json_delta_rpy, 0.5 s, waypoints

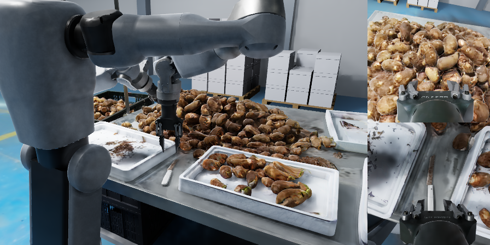R 232 -242 105, 2 1 -100, 31 -95 0, 43. L 567 -39 154, 74 -19 -64, -9 -98 19, 69. Camera -513 -703 530, 82 45 -35, 48 -88 0

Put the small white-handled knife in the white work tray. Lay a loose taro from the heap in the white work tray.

{"right": {"position": {"x": -4.6, "y": 4.9, "z": -1.3}, "rotation": {"roll": -0.1, "pitch": 1.0, "yaw": 1.3}}, "left": {"position": {"x": 12.1, "y": -4.2, "z": -10.6}, "rotation": {"roll": -0.3, "pitch": 0.3, "yaw": 0.6}, "grip": 0.67}}
